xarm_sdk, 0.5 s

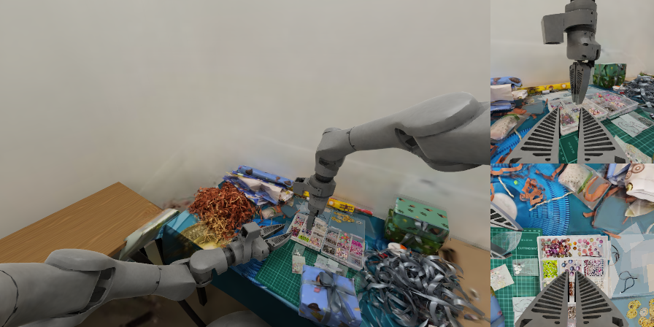R 450 -238 49, 2 2 -100, 85 -53 0, 10. L 405 -128 70, 53 -84 -14, -85 -53 0, 34. Base. Camera -118 25 675, 86 0 -51, 0 -100 0
right.set_servo_cartesian([450.4, -238.0, 49.0, 179.8, -1.3, 58.0])
right.set_gripper_position(74)
left.set_servo_cartesian([404.9, -127.8, 70.3, 178.4, -81.8, -56.3])
left.set_gripper_position(244)
base.move(0.0, 0.0, 0.0)

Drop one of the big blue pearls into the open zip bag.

right.set_servo_cartesian([453.7, -236.0, 37.1, 179.6, -1.5, 57.9])
right.set_gripper_position(73)
left.set_servo_cartesian([404.9, -127.8, 70.2, 178.3, -81.8, -56.2])
left.set_gripper_position(217)
base.move(-0.1, -0.2, 0.0)
